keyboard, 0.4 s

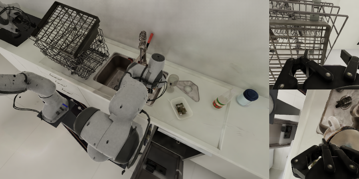R 106 903 521, -3 100 1, 17 -1 99, 6. L -765 732 982, 22 87 44, -88 -2 47, 89. Camera 1370, 0 86 51, 100 0 0

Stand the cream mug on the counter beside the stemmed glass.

R> d50 f29 w2 q1 x6
